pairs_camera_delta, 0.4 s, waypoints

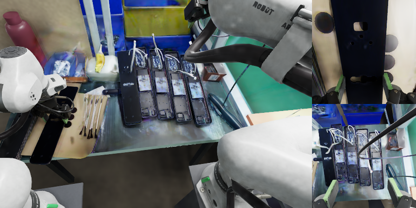R 142 -229 541, -14 9 98, 99 -6 15, 91. L -408 67 766, -8 60 79, 100 7 5, 72. Camera 711, 8 -58 -81

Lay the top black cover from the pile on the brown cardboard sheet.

L: position x=+0 y=+0 z=+2 rotation rx=+0.0 ry=+0.0 rz=-0.1 grip=-17
